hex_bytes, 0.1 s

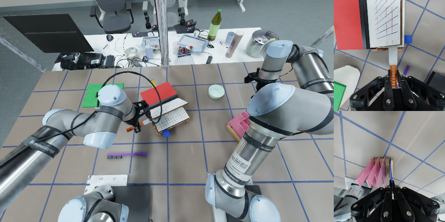R 498 615 309, 15 89 -44, 88 8 46, 3. L -186 604 194, 0 100 0, 43 0 -90, 21. Camera 810, -4 91 42, 100 5 0

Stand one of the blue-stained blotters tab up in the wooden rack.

7FB80380C8028177FDFFE800800800800800800FFD
